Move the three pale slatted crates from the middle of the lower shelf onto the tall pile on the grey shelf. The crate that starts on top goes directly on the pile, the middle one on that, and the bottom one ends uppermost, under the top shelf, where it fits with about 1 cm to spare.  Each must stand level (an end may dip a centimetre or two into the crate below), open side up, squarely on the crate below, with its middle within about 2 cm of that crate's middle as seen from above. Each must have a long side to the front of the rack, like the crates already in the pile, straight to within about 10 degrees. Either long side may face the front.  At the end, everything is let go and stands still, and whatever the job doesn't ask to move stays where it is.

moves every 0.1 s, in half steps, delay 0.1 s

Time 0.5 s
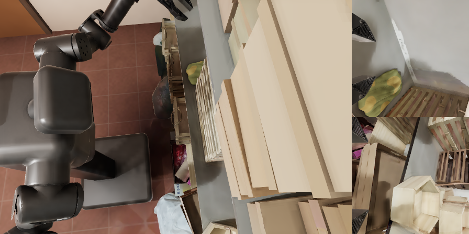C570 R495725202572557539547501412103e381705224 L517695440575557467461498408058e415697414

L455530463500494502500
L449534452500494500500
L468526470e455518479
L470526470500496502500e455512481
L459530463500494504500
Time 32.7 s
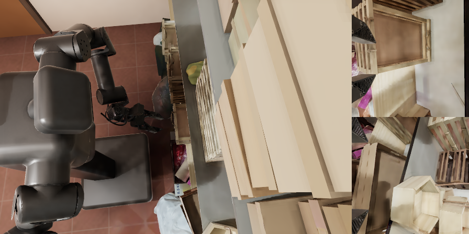C570 R495725202572557539547501412103e381705224 L484774336581559497498498400054e407700411

L495534482502494506500
L495532484500494506500
L497526486500494504500e488522473
L497522490e488518475
L497518490500496502500
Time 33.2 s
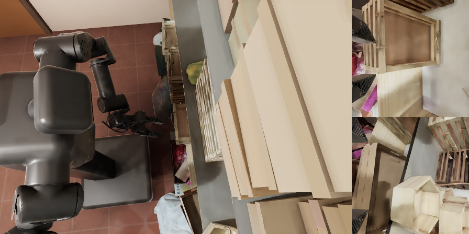C570 R495725202572557539547501412103e381705224 L483782333578562503504499400054e407706404

L497514492
L499510492500498502500
L498510494500498502500
L500510494500496502500
L500510494
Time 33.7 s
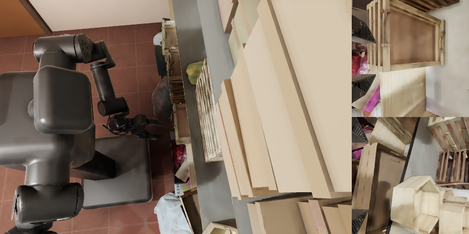C570 R495725202572557539547501412103e381705224 L483785331577564505506500400054e406708401

L500506496
hold
hold
hold
L516502495
L533508490
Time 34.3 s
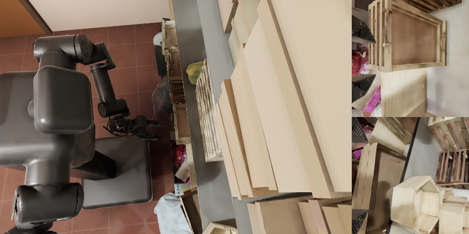C570 R495725202572557539547501412103e381705224 L483787331576564505507500400054e406709399

L557510486
L571512483502498500500
L557504488
L557506486
L561518488
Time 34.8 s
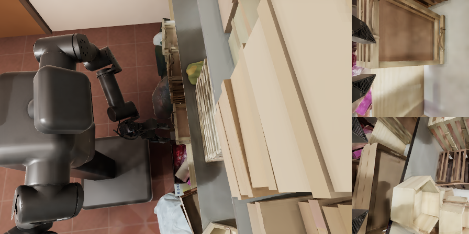C570 R495725202572557539547501412103e381705224 L495790328576565506508501400054e412712393

L571516487e523516462
L569524491e519516457
L563536495
L546534497
L546536499
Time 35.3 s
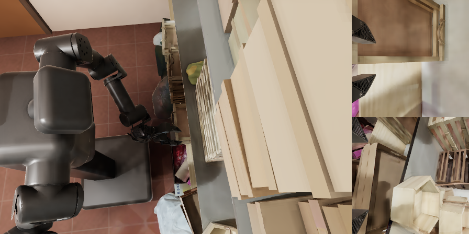C570 R495725202572557539547501412103e381705224 L510797326576565506508501400054e418716384

L550546502
L538534505
L534526502
L536532501
L534528502
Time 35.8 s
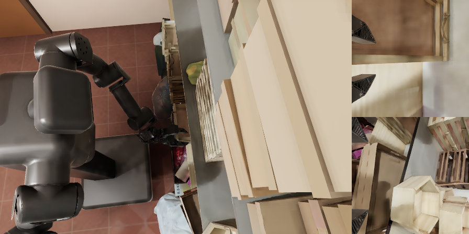C570 R495725202572557539547501412103e381705224 L520807326576565506508501400054e423718376

L528522502
L518510499498498498460
L508502499500498500460
L502498498500500500460
L502498500500500500474
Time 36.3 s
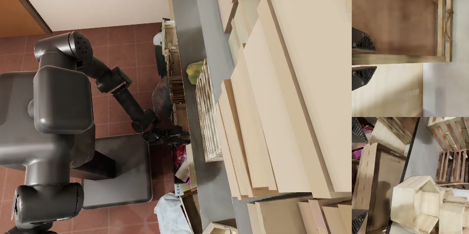C570 R495725202572557539547501412103e381705224 L524811327576565507509501400021e427718371

L502498500500500500485
L502498500500500500485
L502498500500500500485
L500486498
L498472498502500498490
L488462497
L478460494
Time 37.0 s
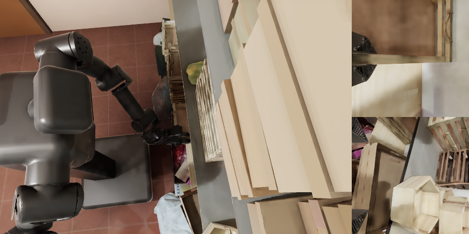C570 R495725202572557539547501412103e381705224 L523808326576565507509501400016e426718373

L476472494
L480484495
L484490497
L488490497
L492490499
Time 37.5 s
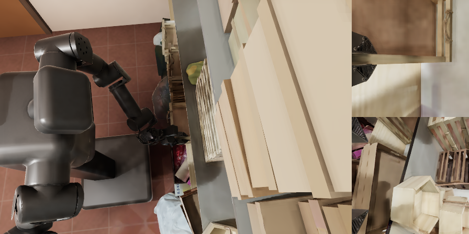C570 R495725202572557539547501412103e381705224 L518803325576565507509501400016e423717377

L492492499
L490492499
L490492497
L496492500
L502494500
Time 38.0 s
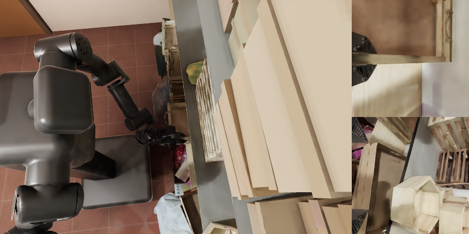C570 R495725202572557539547501412103e381705224 L515802324576565507509501400016e421717378

L504496502
L504496502
L504496502
L504496502
L502496502
hold
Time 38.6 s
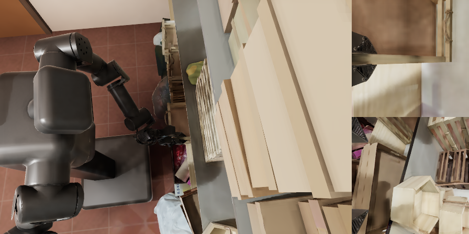C570 R495725202572557539547501412103e381705224 L515802324576564507509501400016e421717379

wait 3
L490496499502506500490
L478492500502512500490
L460488501500522500490
L446484502500528500490
L433482507502532500490
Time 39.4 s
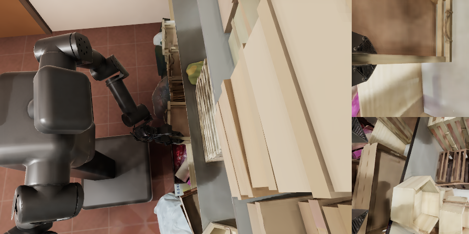C570 R495725202572557539547501412103e381705224 L510799323577564499497502400016e419715386

L429480509502536500490
L453488509500524502490
L455486513500524502490
L443476510500532500490e475458562
L459484513502522500490e479470543
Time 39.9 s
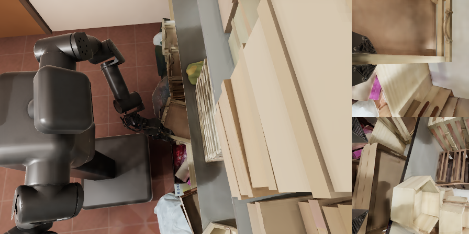C570 R495725202572557539547501412103e381705224 L496794324574563478470502405016e415707402

L458484519502522502490
L447472514500534502490
L463482515500522500490
L466482524502520500490
L453468519500532500490
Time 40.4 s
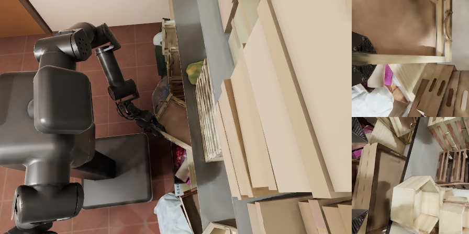C570 R495725202572557539547501412103e381705224 L485789327567564462449502414016e412696415

L442464528500538500490
L444464532502538500490
L444464530502538500490
L446462530500538500490
L446462530500538500490
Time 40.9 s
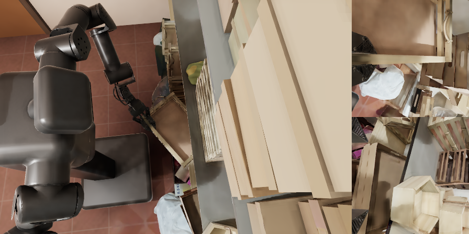C570 R495725202572557539547501412103e381705224 L470780332549564441422502437016e409680426

L445460532500536500490
L445454532500536500490
L445452534500536500490
L447444538500536500490
L449438540500538500490
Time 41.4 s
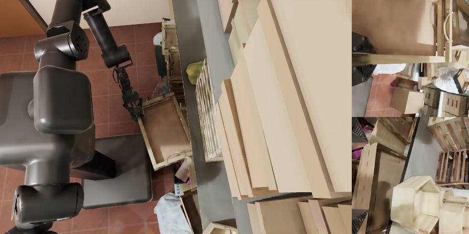C570 R495725202572557539547501412103e381705224 L456770338528564428406502465016e407665432

L467416538500532498490
L483396535500526498490
L504382524500516498490
L521380520500506498490
L529378512e489392485
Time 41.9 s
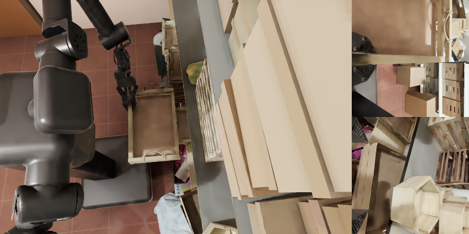C570 R495725202572557539547501412103e381705224 L447745347507564423400501492016e402640433

L531380510e490394477
L523384508
L525386508
L532382506
L528380506
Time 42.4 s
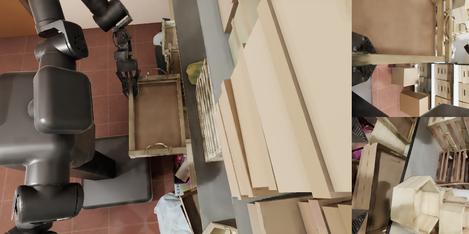C570 R495725202572557539547501412103e381705224 L454715349507563423400501492016e396616427

L526380502
L524382502
L520380499
L520380497
L518380497502498496490
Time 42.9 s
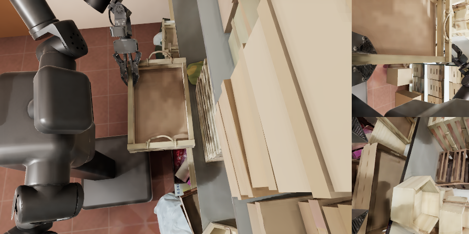C570 R495725202572557539547501412103e381705224 L459685349506563423400501492016e386598412

L518380497
L518382497
L520382497502496498490e460484447
L520380497e463490453
L518374495
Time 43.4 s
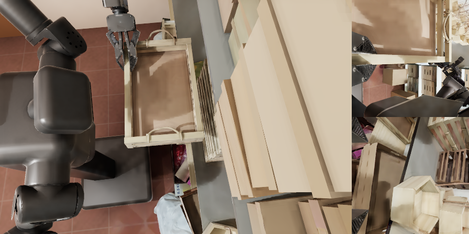C570 R495725202572557539547501412103e381705224 L462655347507563423400500491016e377588396

L520378495502496496490
L522378496
L547394485500492496490e518478477
L574410477500486496490e537474487
L578446472498486498490
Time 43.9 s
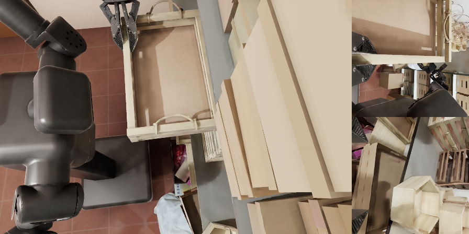C570 R495725202572557539547501412103e381705224 L469627345512564424401501486016e376583386

L576480474498486498490
L570498475498486502490
L549494482498490502490e533490508
L551494482498490500490e533494514
L564492475496488498490
